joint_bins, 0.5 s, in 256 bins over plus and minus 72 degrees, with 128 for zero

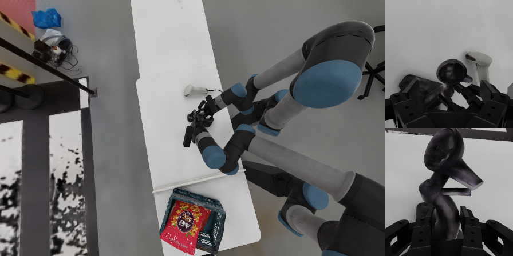R joints -219 -76 154 -203 -52 -38, 476 -269 100, 75 18 -64, 21 -98 -2, 32. L joints -226 -68 104 -162 -110 -35, 518 -209 205, 14 -63 -77, -35 -76 56, 79. Camera 550 -79 907, -3 -15 -99, -98 18 0

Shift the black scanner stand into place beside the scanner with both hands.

128 130 128 126 128 128 1 125 139 124 120 130 126 200
